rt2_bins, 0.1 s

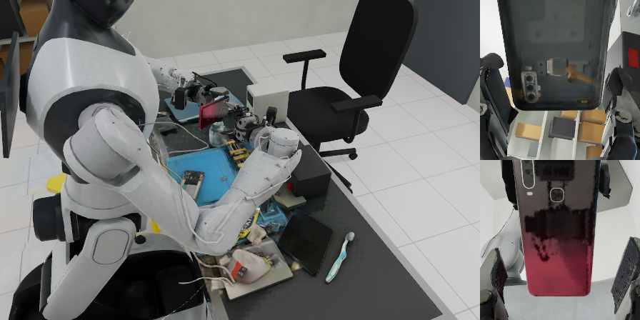R 336 68 251, -34 94 -9, -17 -15 -97, 90. L 342 137 243, 34 -94 10, -17 -16 -97, 76. Camera 64 -855 909, 25 71 -66, 95 -33 0

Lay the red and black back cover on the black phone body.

0 122 134 130 128 128 128 67 128 128 128 128 128 128 116
